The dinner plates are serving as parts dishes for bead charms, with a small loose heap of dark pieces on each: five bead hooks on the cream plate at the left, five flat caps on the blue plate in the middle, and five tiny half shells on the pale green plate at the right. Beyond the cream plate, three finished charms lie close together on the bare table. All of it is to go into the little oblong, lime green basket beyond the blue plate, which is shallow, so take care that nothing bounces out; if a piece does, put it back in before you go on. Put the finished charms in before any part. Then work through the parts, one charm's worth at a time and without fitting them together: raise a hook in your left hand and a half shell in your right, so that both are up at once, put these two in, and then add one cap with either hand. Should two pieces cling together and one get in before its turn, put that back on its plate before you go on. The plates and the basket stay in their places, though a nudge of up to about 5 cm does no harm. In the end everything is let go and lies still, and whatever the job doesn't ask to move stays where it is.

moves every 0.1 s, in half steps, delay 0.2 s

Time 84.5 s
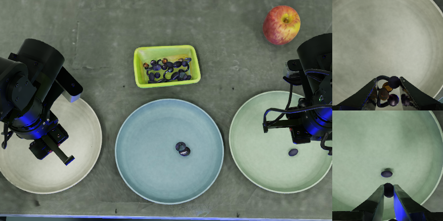C570 R561697304500600498600501510008 L450697304497600500567502426022

L500500498500500500504
hold
hold
L500500502500500500490
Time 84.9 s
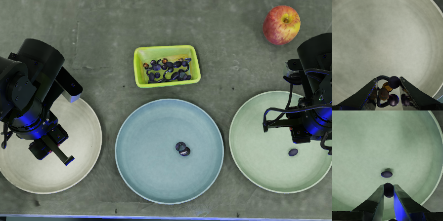C570 R561697304499600498600501510008 L449697303497600499567501426022

hold
R487500509502498500492 L500500500500500500504
R475500519
R444504542506490501492
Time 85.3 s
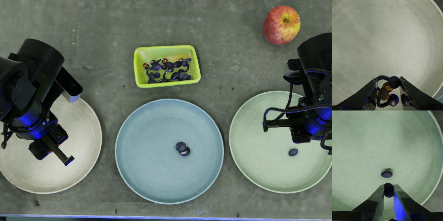C570 R561697305499600499600501510008 L449697303497600499567501426022

R420508559507486504492 L500500500500500500490
R395510575513478505492
R385510583515476508492 L500500500500500500504
R380510588517472508492
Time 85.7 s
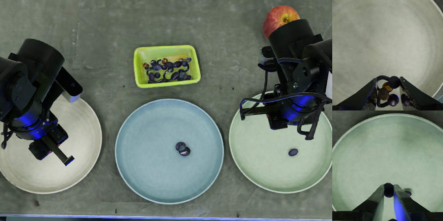C570 R550697313498600502599502517008 L449697303497600499567501426022

R380510588517472508492
R382514584515474506492
R385516583513478505492
R413534561507486504492
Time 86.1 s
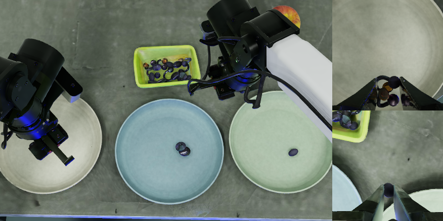C570 R527698330492599512594504533008 L449697303497600499567501426022

R440548541502492500492
R472554520
R489550510
R497532503500498500514
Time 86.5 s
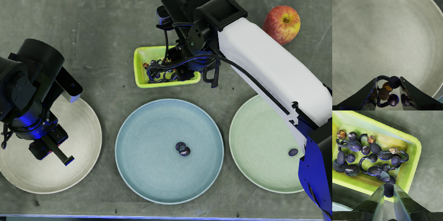C570 R512704340489598515591504541008 L449697303497600499567501426022

R498522501500500500509
R498514501500500500506
R500512500
R500512500
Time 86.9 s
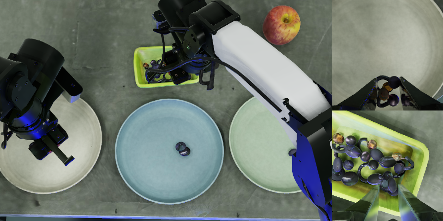C570 R511708341488598516591504541017 L449697303497600499567501426022

R500510500
R498508500
R500506500
R500504500
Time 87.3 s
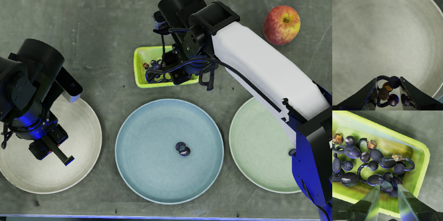C570 R511709341488598516591504541017 L449697303497600499567501426022

hold
R500486500 L497508503496478499500
R500472500 L494514507490454500500
R492454492502498500500 L494518507486430499500
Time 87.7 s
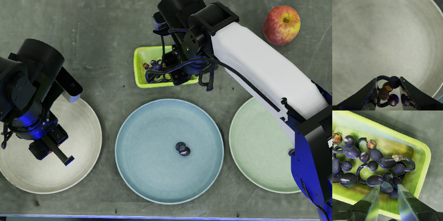C570 R511709341489598515591504541017 L450697303497600499569501428022

R484444482505496503500 L492518506484418500500
R452450451517486514516 L493516502481412502500
R427464428527478523516 L493516502481410502500
R402478414539468534510 L493514502481410502500
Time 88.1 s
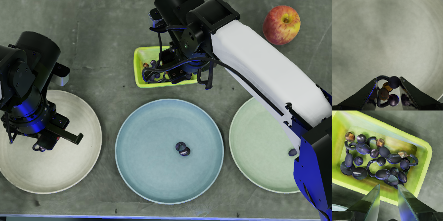C570 R509703338487598517590505543020 L449700305500600490592496460022

R389478415551464545500 L493514502479410501500
R385474416555460551500 L493514502479410501500
R380468417559458554500 L493516502479412501500
R377470422554460548500 L493518504481412502500
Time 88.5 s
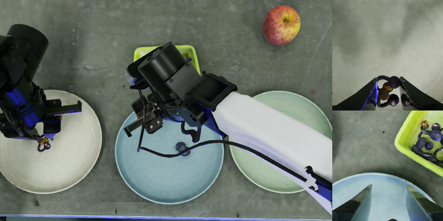C570 R491701317459584535575510565033 L448704306510597480597495522022

R374472428551466545500 L492520506481412502500
R378484453536480531500 L490522508485430502500
R387500474520492519500 L490524508489452503500
R420504499508500508500 L493516504493476502500
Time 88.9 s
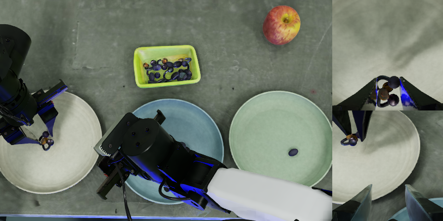C570 R471700303433562541557507582033 L447707307520595478577498563022

R450502512505502505500 L494508501497490503500
R478496513 L496502499
R491494510 L495502497
R497490505 L495500497
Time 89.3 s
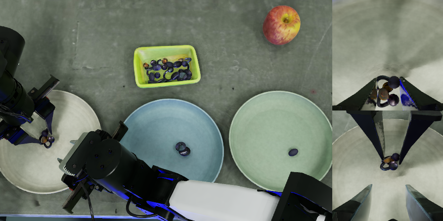C570 R458703301429557542554504584033 L447709309524595478567501574022

R497490505 L495500497
R497490505 L497500497
R497490505
R497492503
R500494502
hold
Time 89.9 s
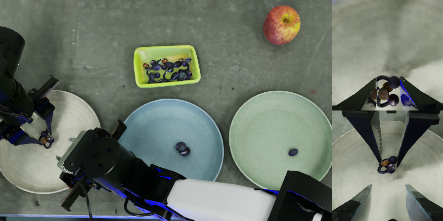C570 R457703301429556543554504584033 L446709308523595477566502575022

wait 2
R488502505
R479506509
R467518517
R463528518
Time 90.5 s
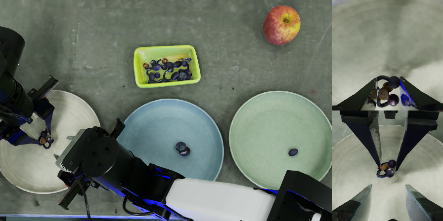C570 R456702302429555544555504584033 L446709308523595477566502575022

R472526514
R484522508
R495514503499500498489
R500512500499500498489
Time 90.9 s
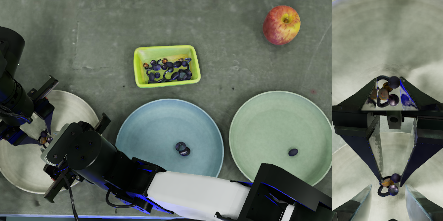C570 R449705306429555544555504584033 L446709308523595477566502575022

R502510500499500498493
R502510500
R500508498
R500508498
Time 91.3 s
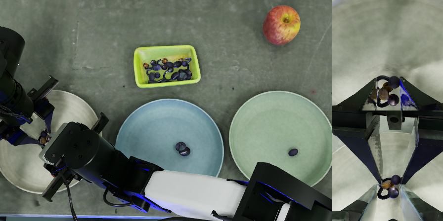C570 R449705306429555544555504583022 L446709308523595477566502575022

R500508498499500498490
R500506498498500500490
R500504498498500500494
hold
hold
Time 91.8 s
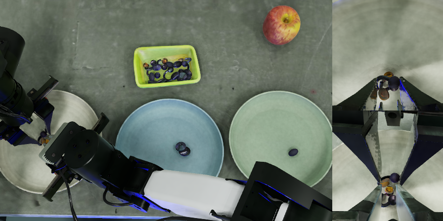C570 R449706306429555544555504583013 L446709308522595477566502575022

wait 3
L500498502
L497496503
L495494505
L490492506
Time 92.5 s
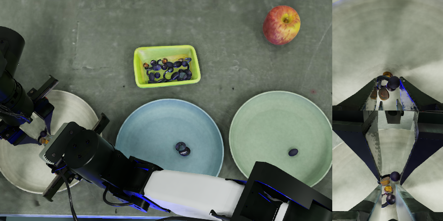C570 R449706306429556544555505583013 L446709309522595478566502575022

L488490507
L488488507
L490490506
L491492504
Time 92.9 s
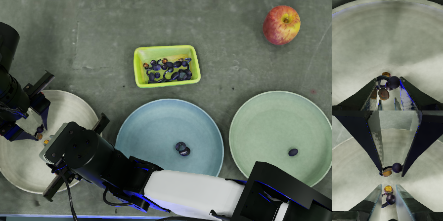C570 R449706306429556544555505583013 L445707310523595478566502575022

L493496502
L496498501
hold
hold
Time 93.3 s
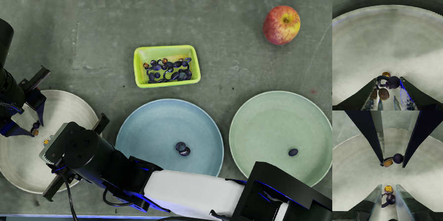C570 R449706306429556544555505583013 L443705311523595478566502575022

hold
R510492494
R519484488
R549466477499500498516
R572452468497502495516
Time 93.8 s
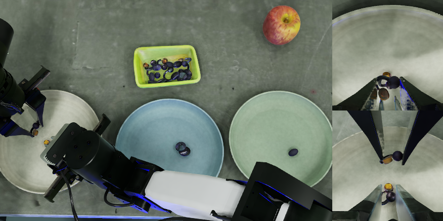C570 R450706305430556544555505583013 L443705311523595477566502575022

R604456472484508482509 L500488500
R625468477471516468500 L502474500
R644484484458522455500 L530468513
R654498486451524447500 L555470526
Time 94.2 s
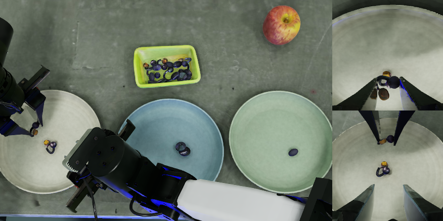C570 R464698299435563541557506582028 L443704311523595477566502575022

R656506487446526442500 L594484546512524501500
R656508487444526441500 L616496557524546504500
R658510487448524444500 L622502563536566505500
R658512487451522447500 L612502563542574506500
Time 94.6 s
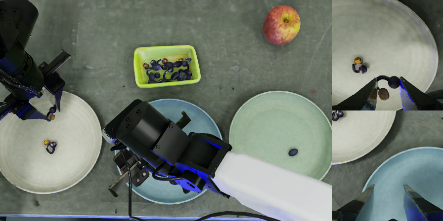C570 R491696300465590527572507569028 L455699318520596480573499568022

R643508488461516457500 L606502563546576507500
R626504490471510468500 L607502566546578507500
R586500492483502484500 L617502570542574506500
R557496493493498494500 L622504573540570506500
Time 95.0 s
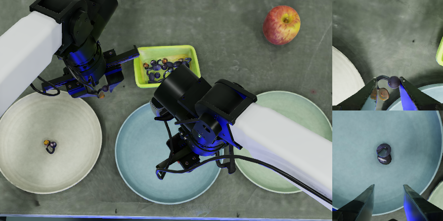C570 R518698299496600504583502556028 L476700328511599497596490527022

R528494495 L603518560526544504500
R514494495 L579532546512520501500
R505496495 L541540525504504501500
R505496495 L516540510
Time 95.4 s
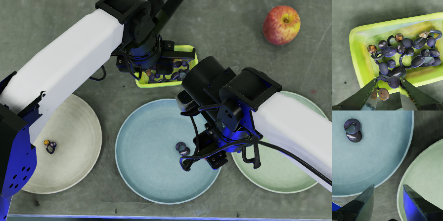C570 R527698299500600499583500555028 L499703341510599513599492487022

R505496497 L504522507502500499514
R505496497 L506512510503500497508
R503498497 L506504508
R503498497 L507502506
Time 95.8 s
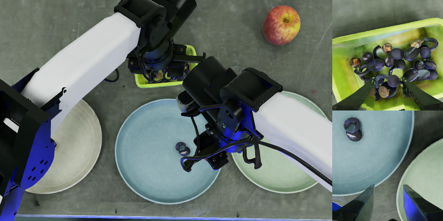C570 R527698299500600499583500555028 L500708341509599513599493487028

L505502503
L505502503
L503502503
hold
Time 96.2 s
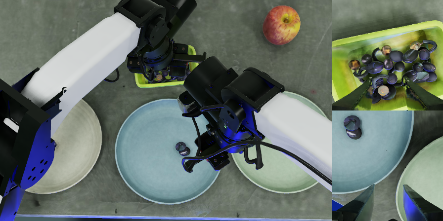C570 R527697298500600499583500556028 L501708342510599514599492487030

hold
L502486499
L500470498
L475460484500502502507
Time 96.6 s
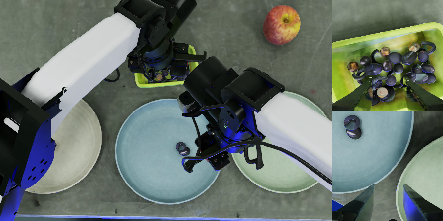C570 R527697298500600499583500556028 L501708342510598514599492486030

L452456468497504503507
L417464443494512507500
L392478428492518508500
L380488419491524510500
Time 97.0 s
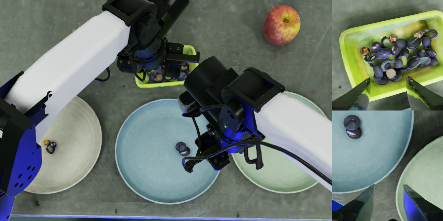C570 R527697298500600499583500556028 L495702338509599513599493484036

L382488419491528510500
R482502506 L382488418491530510500
R466506512 L379490415489530512500
R430512526 L386490420491526510500
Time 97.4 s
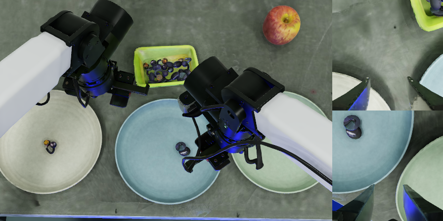C570 R527697298500600499583500556028 L472700322503600505596498472036

R405516536 L394490427492522508500
R416514531 L427492447497516505500
R444510519 L451494465497510503500
R475504510 L477496484
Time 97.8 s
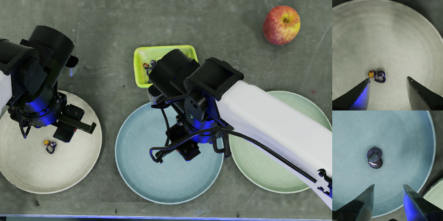C570 R514699303500600499582501557028 L452698308499600499591501459036

R491504504 L492496492
R498504501 L497496495
R498504501 L499496498
L499494498
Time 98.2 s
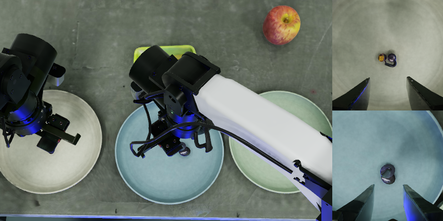C570 R509700305500600498583501556028 L448698305498600498590501456036

L499496498
hold
hold
hold
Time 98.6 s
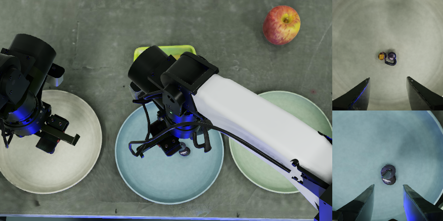C570 R509700305500600498583501556028 L447697305498600498590501456036

R500514502500506500500
R500528502500512500500
R502554500500514500500
R502570500500514500500
R501558502500510500500
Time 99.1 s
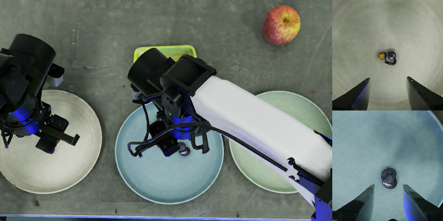C570 R509704305500600498585501553028 L447697305498600498590501456036

R499536504
R499514504502502500493
R502508500500500500494
R502504499500500500483
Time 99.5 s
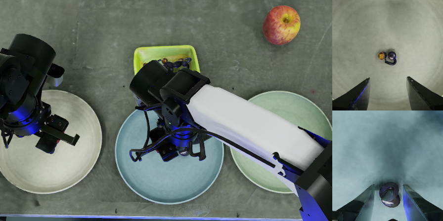C570 R509713305500600498588501548027 L447697305498600498590501456036

R502502499500500500486
R502488499500500500493
R502472499500500500495
R502438499498500500495
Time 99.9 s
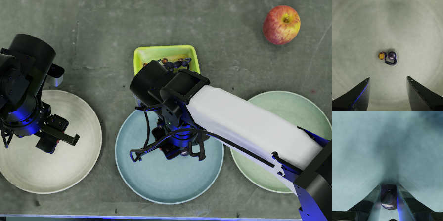C570 R509713305500600499588500548014 L447697305498600498590501456036

R500410500500500500495
R503420497
R506444493
R506474493
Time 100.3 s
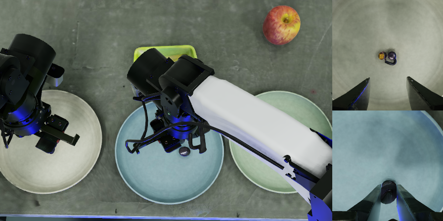C570 R508702306500600499588501548014 L447697305498600498590501456036

R505488495498500500504
R503494497500500500490
R502494499
R502496499500500500504
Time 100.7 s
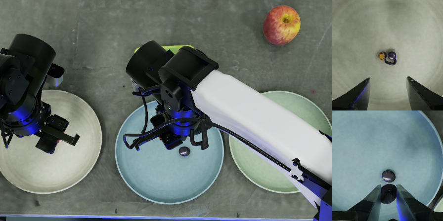C570 R509698306501600498588500548014 L447697305498600498590501456036

R502496499
hold
hold
hold
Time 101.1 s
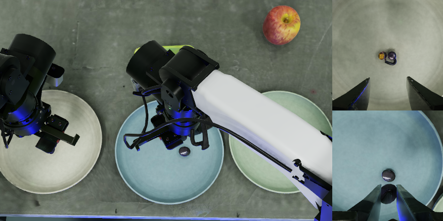C570 R509697305501600498588500548014 L447697305498600498590501456036

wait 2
R501502515502496500500
R501502531504492501500
R502506575511476505500
R506512609517462506500
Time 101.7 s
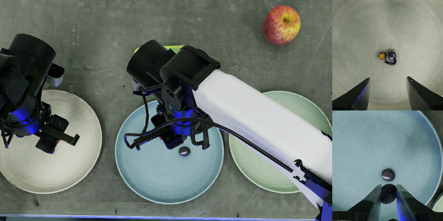C570 R508697307500600499587501550014 L447697305498600498590501456036

R507516638525446508500
R503518647527436509500
R500530628521448507500
R498542598513462505500
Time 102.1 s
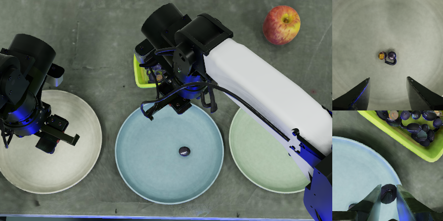C570 R511698327495599509574498567014 L447697305498600498590501456036

R494546550505480503500
R491544520503490503500
R488528505501494504514
R491518504499496504509
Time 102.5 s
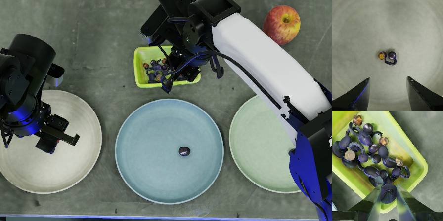C570 R512705343491598516561493579014 L447697305498600498590501456036

R491510502
R494510501
R494508501
R493508502
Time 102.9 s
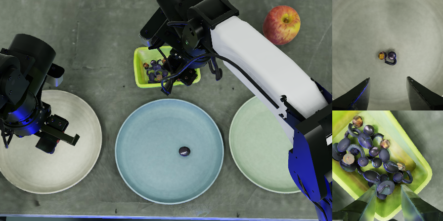C570 R512707343490598516560493580023 L447697305498600498590501456036

R496508501
R498504500
hold
R500484500
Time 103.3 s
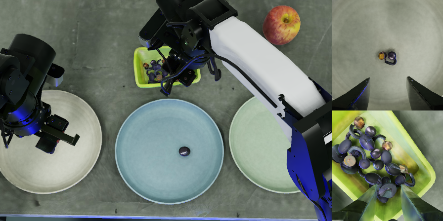C570 R511708343489598515559494580023 L447697305498600498590501456036

R500468500
R521458482500496498500
R542456463499494498500
R578470435495484495500
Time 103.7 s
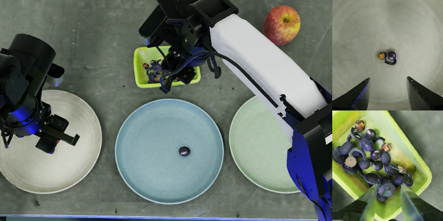C570 R511706343489598515559494581023 L447697305498600498590501456036

R601486416492474492500
R615496409491466487500
R611496408491460487500
R612496406491458487500
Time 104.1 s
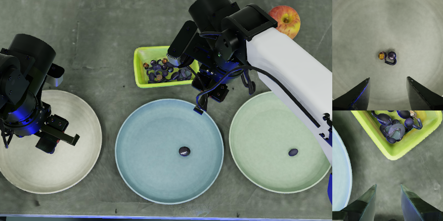C570 R526701330492599510550496587023 L447697305498600498590501456036

R615496403489458487500
R609498409490464489500 L501506502500494500500
R601498416492470490500 L503512505500490500500
R571498437495480495500 L502516507502486500500
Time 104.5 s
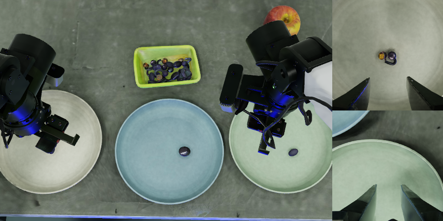C570 R550701310498600501525500597023 L447698305498600498590501456036

R548496456497488497500 L502516507502484500500
R522498479498494500500 L503510505500490500500
R509496488 L501506504
R501498494
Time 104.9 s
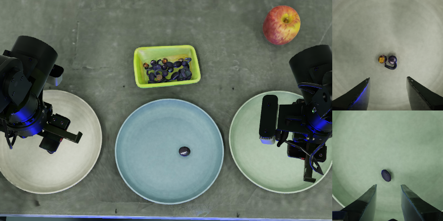C570 R560701302500600499518501598023 L448700305498600498593501462036

R499498494
R499498494
R501498494
R501498494
R499498496
hold
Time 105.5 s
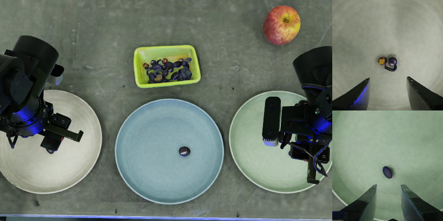C570 R561701302500600499517501599023 L448700306498600498593501463036

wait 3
R502514500500488500500 L500514500
R504528501500478500500 L500528500502504500500
R504552501500472500500 L500552502
R503568505502472500500 L501566504502506500500
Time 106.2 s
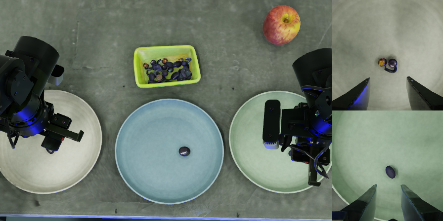C570 R561702301500600498513502599023 L448702306498600498593501463036

R501556506502482500500 L501554506
R500534510504492501500 L501534506
R500514508504498501491 L501514506502502499490
R500508502502500500491 L498506501500502500490
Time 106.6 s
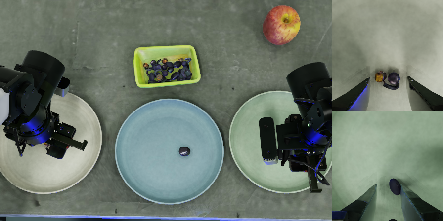C570 R561712300501600498500502600023 L448712306498600498592501462036

R500504502500500500481 L498502501500502500481
R500502502500500500485 L496502499500502502486
R501486502500500500493 L496488499500502502491
R501472502500500500493 L496472499500502502492
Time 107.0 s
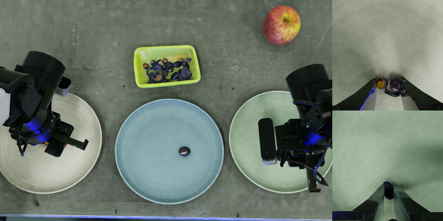C570 R561713301501600499499501600008 L448713306499600498592501461023

R500440502500500500493 L499440498500502500492
R500418498 L497416495
R501426496 L498428493
R502448492 L497450489
